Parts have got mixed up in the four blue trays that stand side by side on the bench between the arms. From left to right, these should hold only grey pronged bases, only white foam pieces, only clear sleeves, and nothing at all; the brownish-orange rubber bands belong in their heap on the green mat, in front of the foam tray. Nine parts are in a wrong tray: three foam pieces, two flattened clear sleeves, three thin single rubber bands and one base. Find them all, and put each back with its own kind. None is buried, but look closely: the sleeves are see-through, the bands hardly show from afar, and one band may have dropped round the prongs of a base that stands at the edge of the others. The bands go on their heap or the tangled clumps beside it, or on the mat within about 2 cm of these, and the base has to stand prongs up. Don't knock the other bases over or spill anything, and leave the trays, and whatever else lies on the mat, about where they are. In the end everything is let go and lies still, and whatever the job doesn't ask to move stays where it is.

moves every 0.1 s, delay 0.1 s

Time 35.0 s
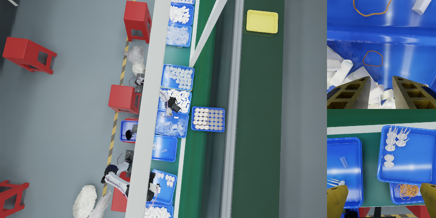C584 R487792140549587494488501401094 L519854296501600500400501510028

L500500498500506502500
L499497498499504502500
L499496498499503501500
L499496497499503501500
L499497497499502501500
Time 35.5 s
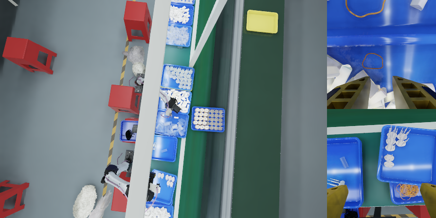C584 R487792140549587494488501401094 L519856297500600501401500515028

L499497497498502502500
L499497497498502502500
L499497497498502502500
L499497497498502502500
L499497497498502502500
L499497497498502502500
L499497497498502502500
L499497497
L499497497
L498499498
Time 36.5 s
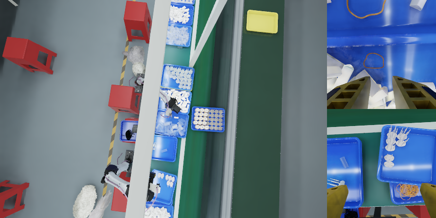C584 R487792140549587494488501401094 L519855296500600501401500517028

L498500499
hold
hold
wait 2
L499504500
L499506500
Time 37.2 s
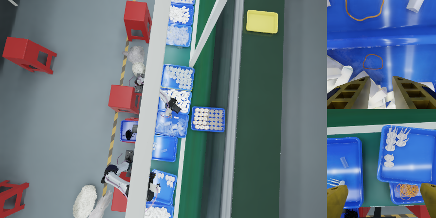C584 R487792140549587494488501401094 L519855296499600500402499518028

L499509500
L498512500
L498514501
L498516501
L498515501500501500500
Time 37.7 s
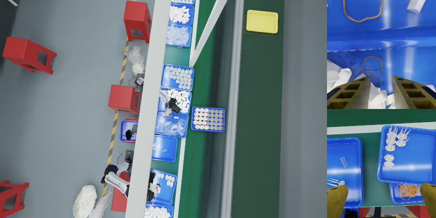C584 R487792140549587494488501401094 L519857296499600500402499518028

L498515500
L498512500
L499512500
L499513500
L498515501
